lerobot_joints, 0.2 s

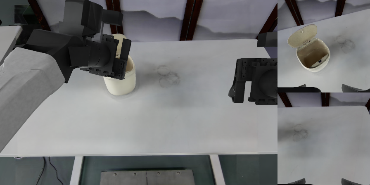R joints -1 72 71 -41 -1 0, 335 -251 227, 73 1 -68, 0 -100 -1, 74. L joints -18 96 93 -41 -1 0, 420 115 235, 70 -21 -69, -30 -95 -1, 74. Camera 59 19 621, 59 3 -81, 1 -100 -3
{"right_j1.pos": -0.7, "right_j2.pos": 72.2, "right_j3.pos": 70.8, "right_j4.pos": -41.5, "right_j5.pos": -1.1, "right_j6.pos": 0.2, "right_grip.pos": 100, "left_j1.pos": -17.9, "left_j2.pos": 95.9, "left_j3.pos": 93.4, "left_j4.pos": -41.0, "left_j5.pos": -0.7, "left_j6.pos": -0.2, "left_grip.pos": 100}

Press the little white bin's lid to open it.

{"right_j1.pos": -0.7, "right_j2.pos": 72.2, "right_j3.pos": 70.8, "right_j4.pos": -41.5, "right_j5.pos": -1.1, "right_j6.pos": 0.2, "right_grip.pos": 100, "left_j1.pos": -17.9, "left_j2.pos": 92.1, "left_j3.pos": 89.1, "left_j4.pos": -43.4, "left_j5.pos": -1.3, "left_j6.pos": -1.4, "left_grip.pos": 100}
